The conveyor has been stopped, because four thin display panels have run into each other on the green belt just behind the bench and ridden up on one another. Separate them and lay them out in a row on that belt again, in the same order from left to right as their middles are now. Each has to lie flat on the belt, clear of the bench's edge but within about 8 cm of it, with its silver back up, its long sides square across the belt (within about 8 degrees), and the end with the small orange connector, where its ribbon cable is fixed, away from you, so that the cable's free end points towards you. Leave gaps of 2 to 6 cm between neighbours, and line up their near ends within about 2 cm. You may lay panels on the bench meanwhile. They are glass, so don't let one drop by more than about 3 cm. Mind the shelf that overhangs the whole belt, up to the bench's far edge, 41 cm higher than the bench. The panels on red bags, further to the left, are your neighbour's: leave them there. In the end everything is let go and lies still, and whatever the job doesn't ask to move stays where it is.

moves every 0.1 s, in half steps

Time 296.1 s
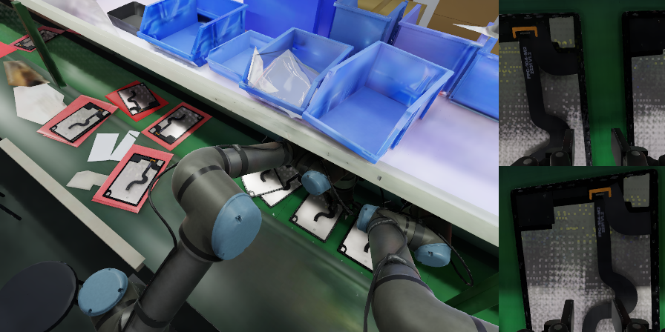C552 R608740357482597515575523438037 L581740379518597486575477437036

R474500516500506500500 L473502521
R476498515 L475500523500504500500
R476500515500504500500 L473502521500504500500
R475500513500504500500 L476500522
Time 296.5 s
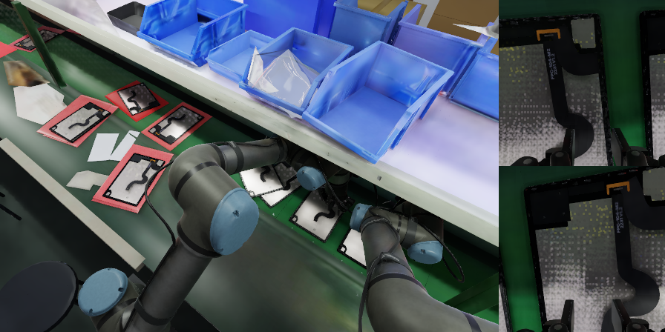C552 R603741360482597515573523436037 L576740383517597485573477435036

R473500514500506500500 L473502521501504502500
R476500515 L475500523
R474500516500504500500 L473502521500506500500
R476500515500504500500 L473500521
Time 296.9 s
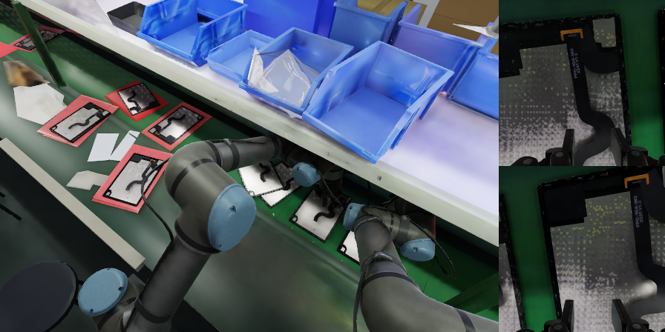C552 R599740362483597516571523434037 L571740387516597485571478433036

R473500514 L473500521500506500500
R473500514500504500500 L473500521
R473500514500504500500 L473502521501504502500
R476500515500506500500 L475502520
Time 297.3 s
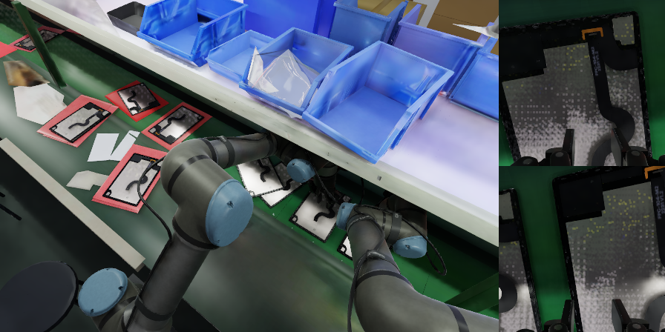C552 R594740365483597516569523432037 L567740391516598485569478431036

R476500515 L475502520500504500500
R474500516500504500500 L473502521500504500500
R473500514500504500500 L473502521500506500500
R473500514500506500500 L473500521
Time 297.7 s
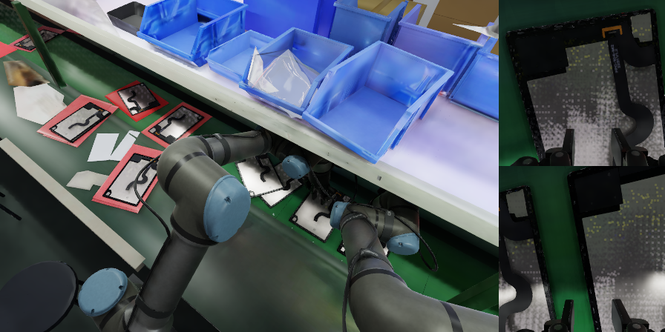C552 R590740367483597516567523430037 L562740395515598484567478429036

R473502514 L473500521500504500500
R474500516500504500500 L473500521500504500500
R474500516500504500500 L473502521
R476502515500506500500 L473502521498504501500
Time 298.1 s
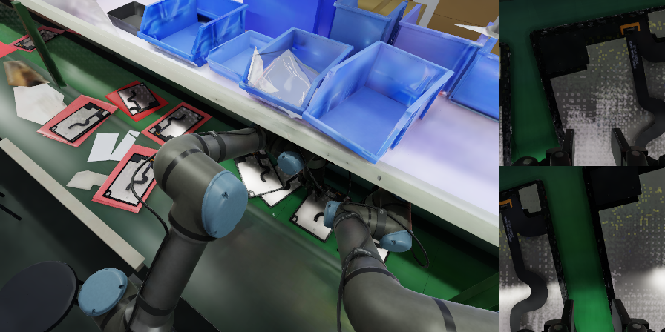C552 R585740370484597517565523428037 L558740399515598484565478428036

R474502516 L473502521498504501500
R473502514500504500500 L475500523500506500500
R472504512500504500500 L475502523
R473504514 L473502521501504502500
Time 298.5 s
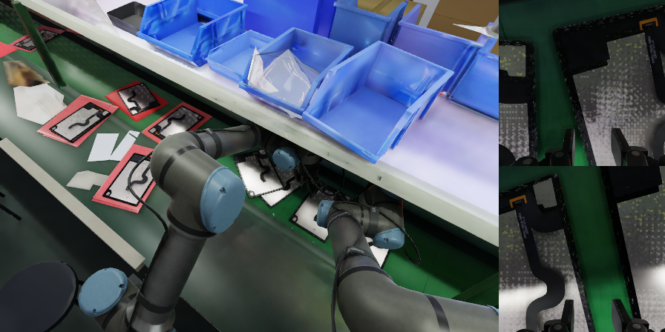C552 R581740372484597518563524426037 L553740403514598484563478426036

R473504514500504500500 L473502521
R473502514498506501500 L473500521500504500500
R474502516500506500500 L475500523500504500500
R474504516 L476500522
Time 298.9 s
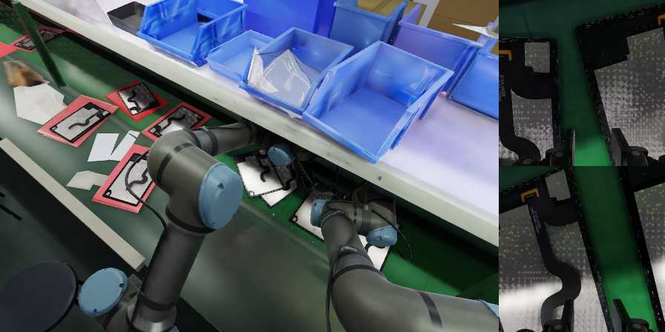C552 R576740374485597518561524424037 L549740406514598484562479424036

R474504516500504500500 L476502522500504500500
R472504512 L475502523500504500500
R473502514500506500500 L473502521500506500500
R472502515 L475500520
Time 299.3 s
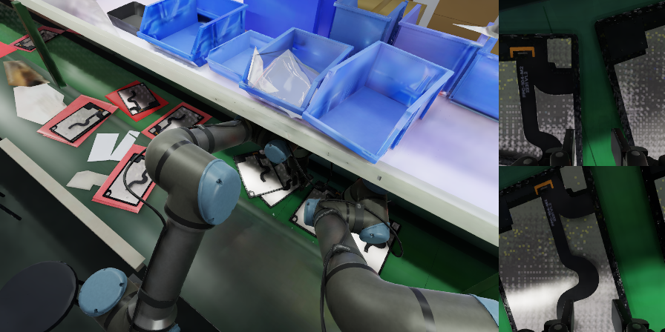C552 R571740377485597519559524423037 L544740410513598483559479422036

R474504516500506500500 L475500523500504500500
R473504514 L475500523500504500500
R474504516500506500500 L475500523
R472502515 L476500522500504500500
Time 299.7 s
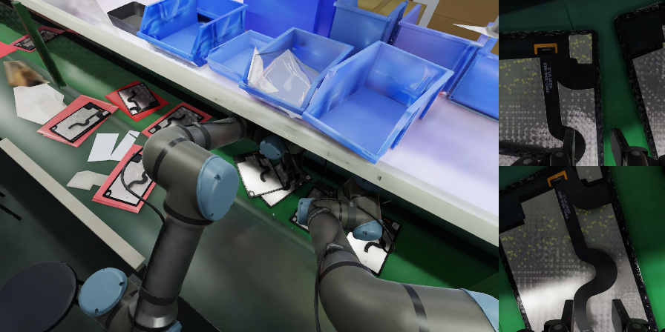C552 R566740380486597519557524421037 L540740414512598483557479421036

R473502517500504500500 L476500522500504500500
R472502515498504501500 L475500523501506502500
R474504516 L475500523
R473504514500504500500 L475500523500504500500
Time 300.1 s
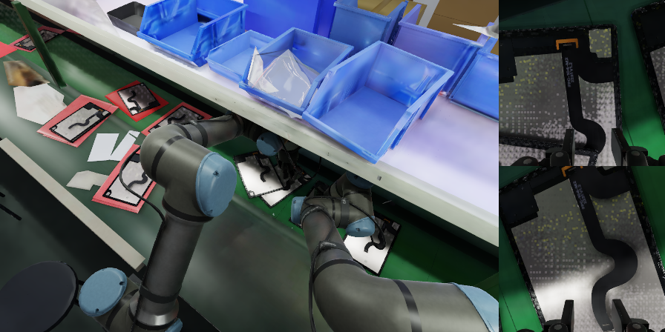C552 R562740382486597519555524420037 L536740418511598483555480419036

R473504514500504500500 L475502523500504500500
R472502515500506500500 L475502523
R472504515 L476502524500504500500
R472504515500504500500 L476502522
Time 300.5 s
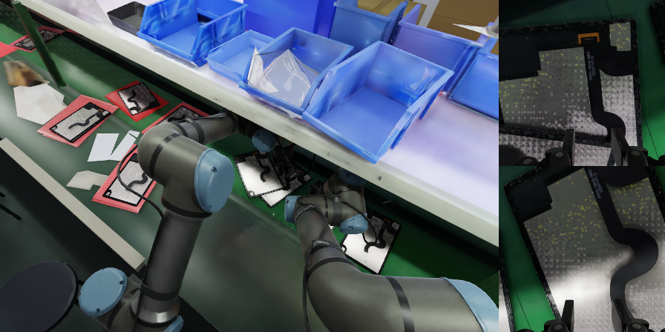C552 R557740385487597520553524418037 L531740422511598483553480418036

R473504514500504500500 L476502522500506500500
R473502514500506500500 L475504520
R472502515 L475504523500506500500
R470502516500504500500 L475506523
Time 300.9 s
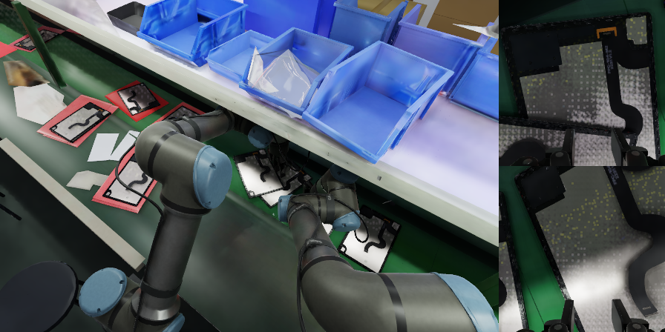C552 R552740387487597520550524417037 L527739426511598483550480416036

R472504515500504500500 L475506523500504500500
R472504515500506500500 L475506523501504502500
R472504515 L475506523
R472502515500504500500 L476506522498504501500
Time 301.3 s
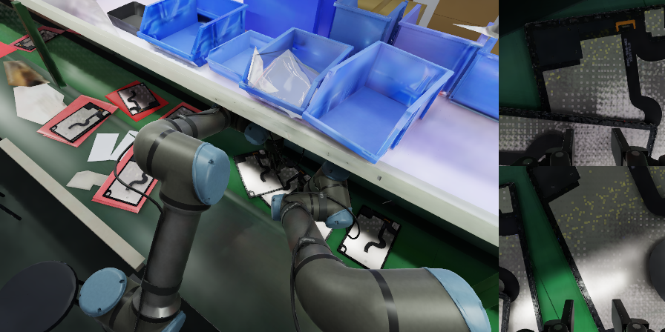C552 R547740390488597521548524416037 L523739431510598483548481415036

R472502515500504500500 L475506520498504501500
R472502515500506500500 L476504522
R471504518 L475506523500504500500
R472504515500504500500 L475506523500504500500
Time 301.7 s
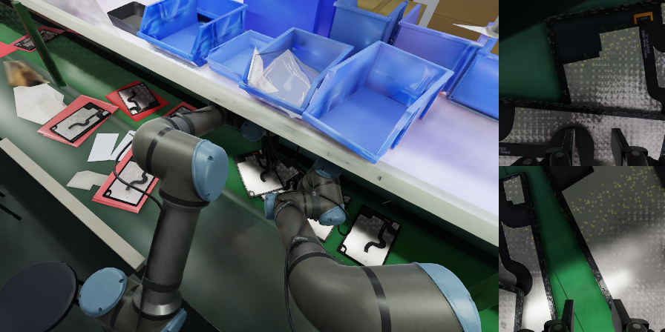C552 R542740392488597521546524414037 L519739434509598483547481414036

R470504516498504501500 L475506523500506500500
R470502514498506501500 L475504523
R470502516 L475504523498504501500
R473504514500504500500 L475506520498504501500
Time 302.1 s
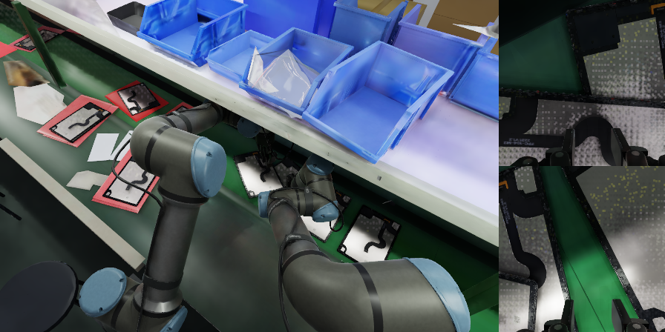C552 R537740395489597521543524413037 L514739438509598483544481412036

R472504515499504498500 L476506522
R472504515499506498500 L475506523500504500500
R469502515 L475506523500504500500
R470504514500504500500 L473506521500506500500
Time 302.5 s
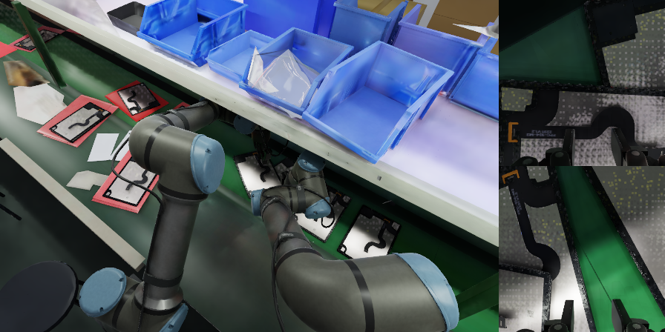C552 R532740398490597521541524412037 L510739443508598483541481411036

R470504514500504500500 L476506522
R470504516500506500500 L475506523500504500500
R470504516 L475506523500504500500
R472504515498504501500 L475506523
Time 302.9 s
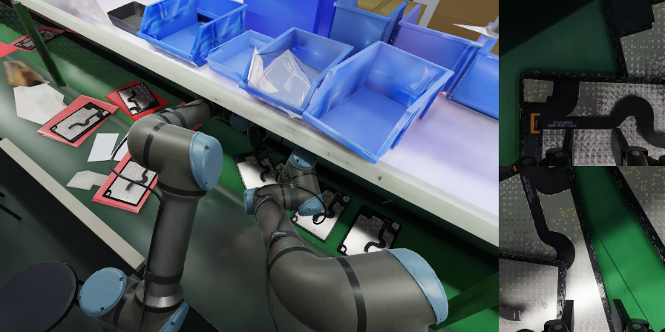C552 R526740400490597522538524411037 L505739447508598483538481410036

R470504514498504501500 L476506522498504501500
R472504515500506500500 L476506522498504501500
R470504514 L477506519500506500500
R475504513500504500500 L478506518
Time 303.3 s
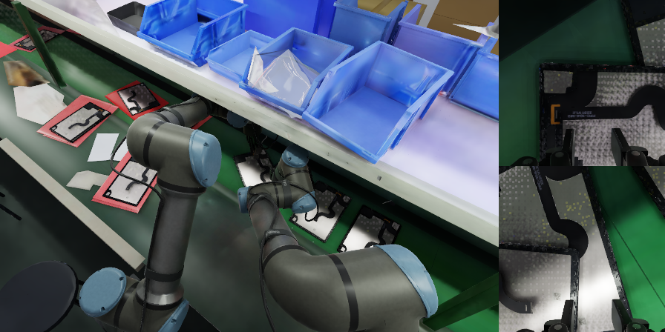C552 R521740403491597522536524410037 L501739451507598483536481408036

R476502512 L482506515
R480504509498504501500 L483506514498502501500
R481504508 L485506513
R483504507500504500500 L485506513498504501500
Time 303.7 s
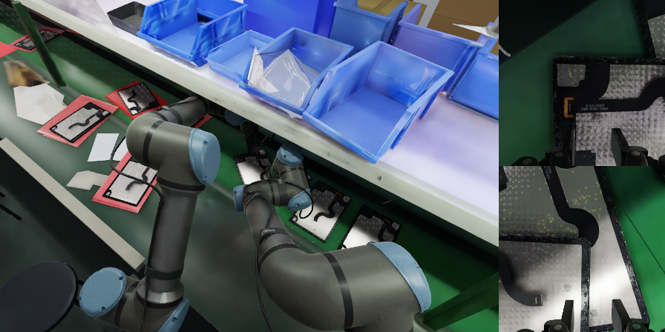C552 R518740404491597522534524409037 L498739453507598483534481408036

R484504509 L486506512
R486504508 L488506511
R486504508 L490506510
R488504504499502498500 L490504507500502500500
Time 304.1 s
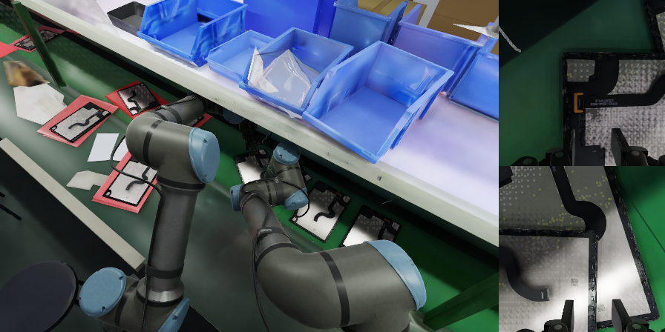C552 R516740406491597523533524409037 L497739456507598483533481408036

R489504505 L492506506
R491504504 L492506506
R493504505 L493504505
R496506501 L497508502
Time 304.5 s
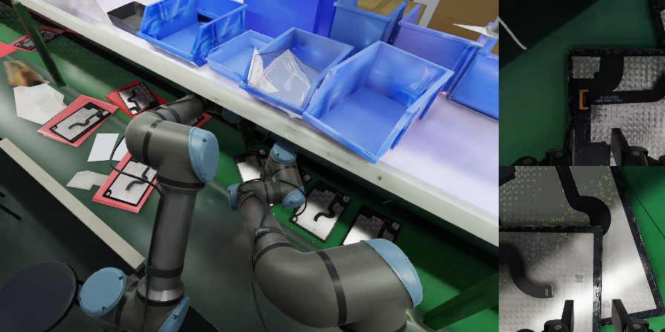C552 R514740406492597523533524409037 L496739456507598483533482407036

R498508501 L499512498
R499510498 L499512498
R500510500 L499512498
R500508500 L499512498
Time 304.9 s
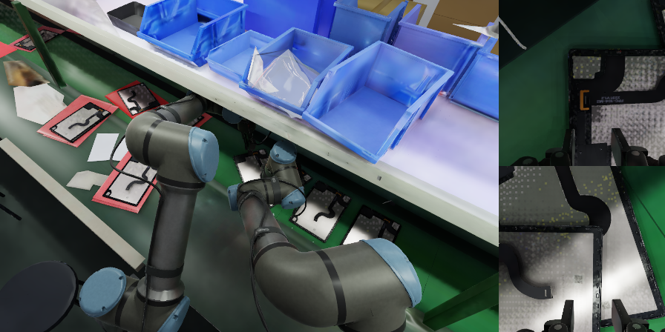C552 R514741406492597523533524409037 L495740457507598483533482407036

R500508500 L499514498
R500508500 L499514498
R500510500 L499514498
R500510500 L499512498
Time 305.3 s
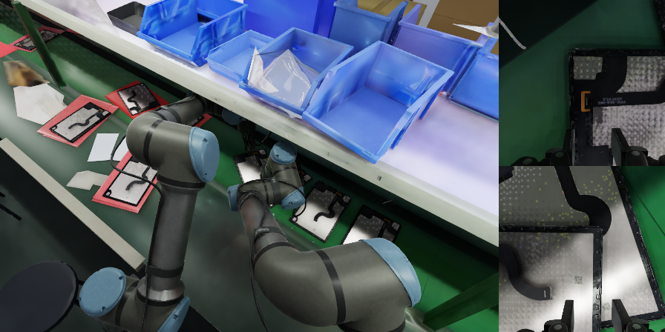C552 R514741406492597523533524409037 L495741457507598483533482407036

R499510498 L499512498
R499508498 L499512498
R499510498 L499514498
R500508500 L499514498
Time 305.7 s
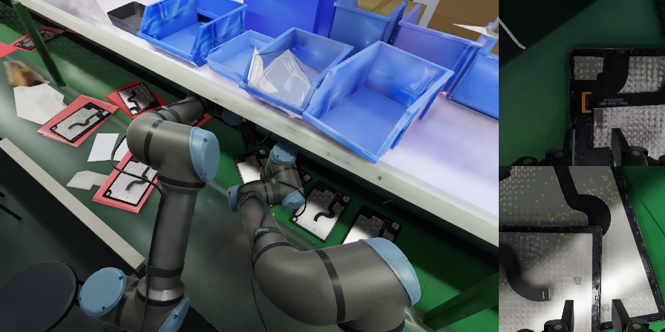C552 R514742406492597523533524409037 L495742457507598483533482407036

R500508500 L499512498
R500506500 L499508498
R500506500 L499508498
L499508498
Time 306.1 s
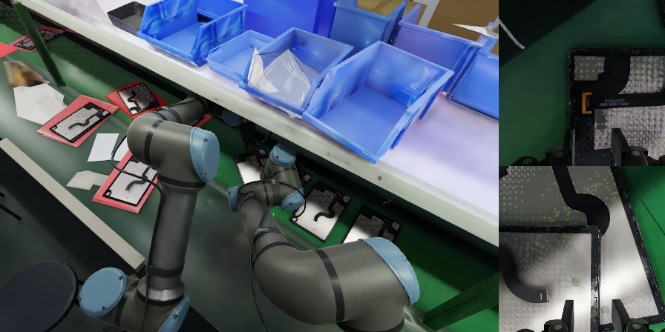C552 R514743406492597522533524408037 L495743457507598483533482407036

L499506498
L499504498
L499504498
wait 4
R500500503500502500500 L501500504
R499500506 L503500508
R497500507 L504500512500502500500
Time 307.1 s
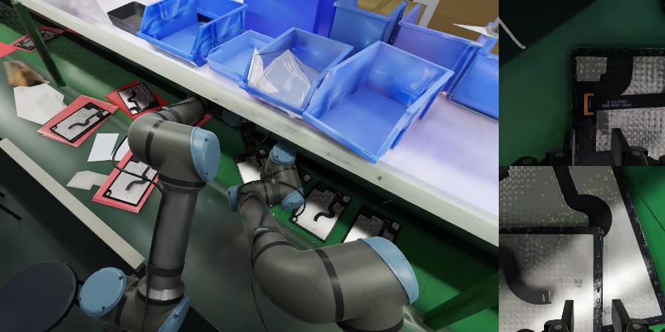C552 R514743407492597523532524408037 L496744457506598482533481407036

R496500505 L505498511
R498500504 L504498509
L503498505
R500504500 L501502502
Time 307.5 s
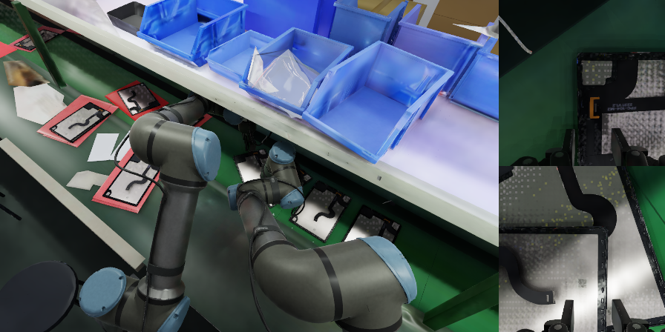C552 R514743408492597523532524408037 L496744459506598482532481407036

R499506498 L503504500
R500506500 L503506500
R500504500 L502506499
R499506498 L503504500
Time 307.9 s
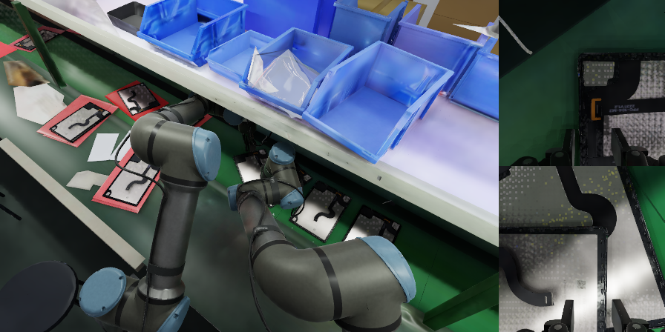C552 R514744408492597522532524408037 L496745459506598482532481407036

R499504498 L502506499
R499506498 L503504500
R499506498 L503502500
R499506498 L502504499
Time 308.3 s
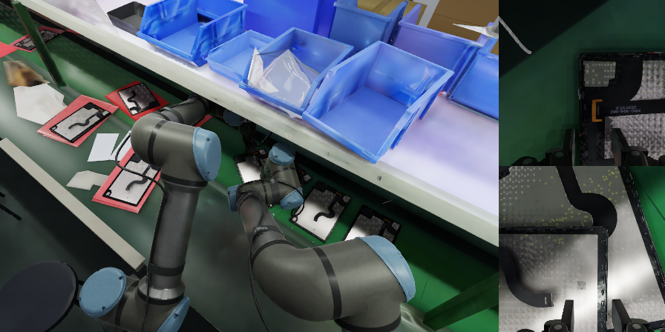C552 R514744408492597523532524408037 L496746459506598482532481407036

R500506497
R499506498
R500506500 L502502499
R500504500 L502504499
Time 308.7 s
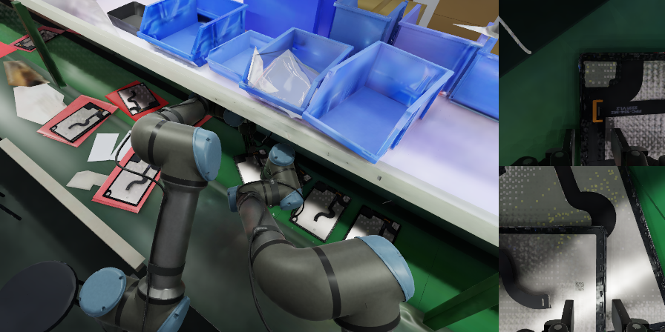C552 R514745408492597522532524408037 L496746459506598482532481407036

R500502500 L502504499
R500502500 L502504499
hold
R500504497 L502504499
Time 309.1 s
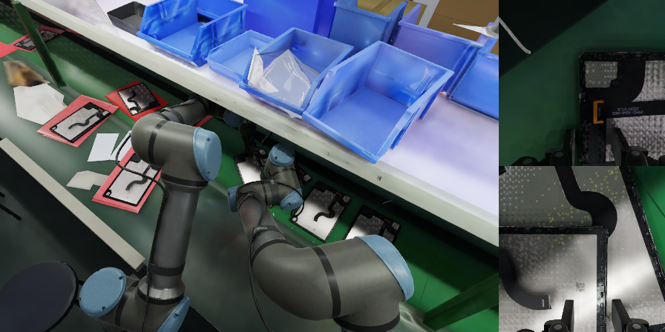C552 R514746408492597522532524408037 L496747459506598482532481407036

hold
hold
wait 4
R500496500
R500490500
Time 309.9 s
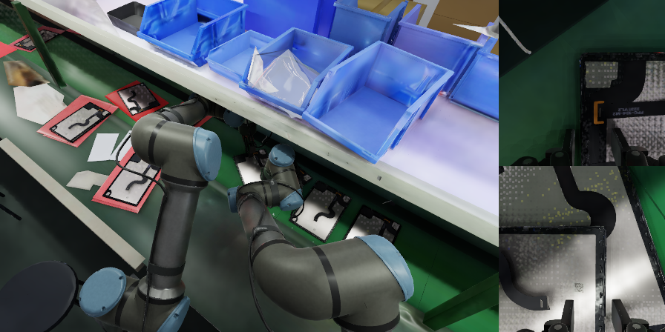C552 R514746408492597522532524408037 L496747459506598483532481407036

R500490500
R500492503
R500496503
hold
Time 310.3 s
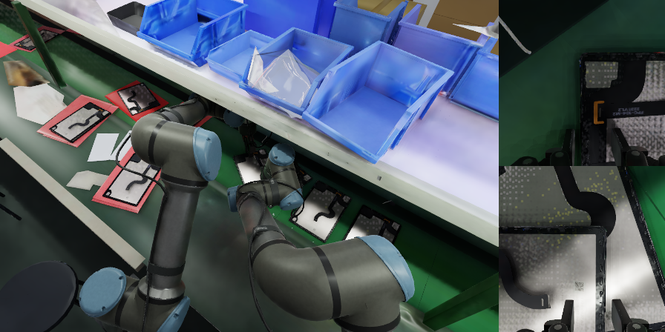C552 R514745408492597522532524408037 L496747459506598483532481407036

R500500500
hold
hold
hold
hold
hold
hold
hold
L502496499
L502494499
L502494499
L501494502
L501496502
hold
L501500502
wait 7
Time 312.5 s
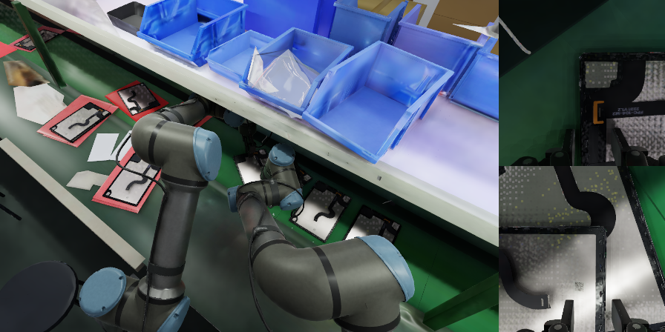C552 R514745408492597522532524408037 L496747459506598482532481407036

R500500500500502500485 L500500500500502500483
R500500500500502500485 L502500499500500500483
R500500500500502500486 L502500499500500500483
hold
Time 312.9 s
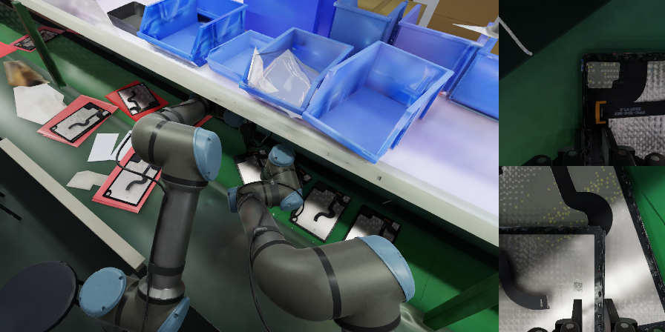C552 R514745407492597522531524408022 L496747459506598483532482407019

R500498500
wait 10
R498502501
R500504500
R500502500
R500502500
hold
hold
R500502503 L499498496
R498500504 L501498494
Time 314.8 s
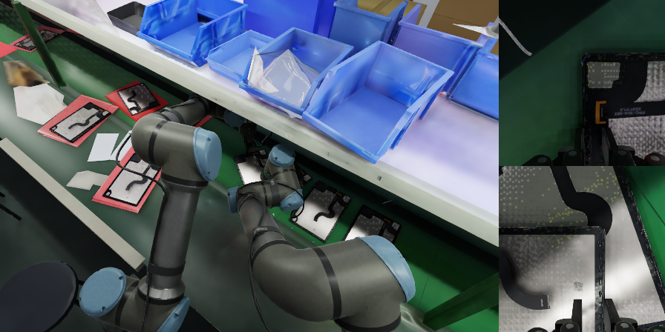C552 R514745407493597522531524408022 L496747459506598483532482407019

R498484504 L501474494
R498468504 L501450494
R499470506 L502454496
R497480507 L502478496
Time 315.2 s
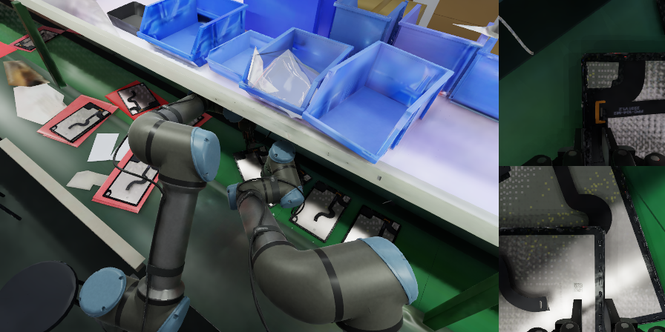C552 R514742407493597522531523408022 L496741459506598483532482407019

R497494507 L502496496
R499494506 L502498496
R499494506 L502498496
R499494506 L502498496
R499494506 L502498496
R499494506 L502498496
R494494495 L500498486
R487494485501502502500 L495498476500502500500
R483492475 L493496469
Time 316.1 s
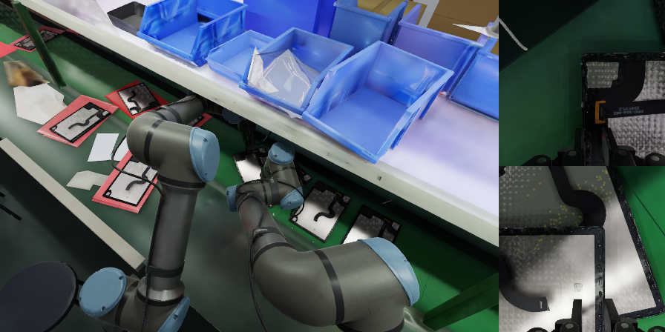C552 R513742405493597521530523407022 L495741456506598483531482407019

R481492477501504502500 L493494469500504500500
R482492474 L494496467500504500500
R483494475 L493496469
R483492475503502500500 L495496469500504500500
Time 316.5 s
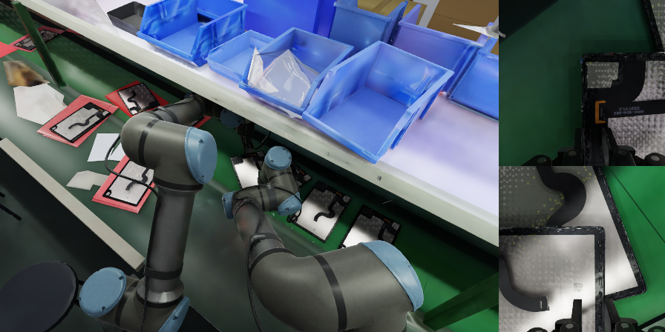C552 R510741399493597521529522407022 L493740451505598483530482406019

R486494483 L495496476
R485494482503504500500 L496496473497504500500
R486496480 L495498472
R483494475 L494498467499504498500
